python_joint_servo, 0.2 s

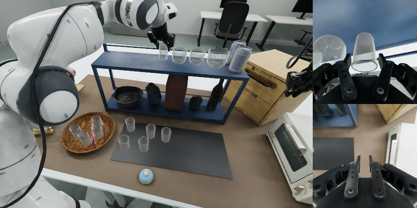R joints 6 -31 -4 -120 -2 103 1, 438 -373 404, 26 2 -97, 5 -100 0, 22. L joints -21 18 -4 -71 5 118 -6, 712 127 412, 48 -15 -87, 29 96 -1, 62. Camera -36 26 700, 72 13 -68, 19 -98 2
right.servo_j([0.100, -0.536, -0.065, -2.098, -0.032, 1.802, 0.023])
right.gripper.move(0.022)
left.servo_j([-0.358, 0.309, -0.078, -1.240, 0.081, 2.051, -0.104])
left.gripper.move(0.062)

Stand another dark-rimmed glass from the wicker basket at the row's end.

left.servo_j([-0.361, 0.299, -0.077, -1.235, 0.088, 2.036, -0.106])
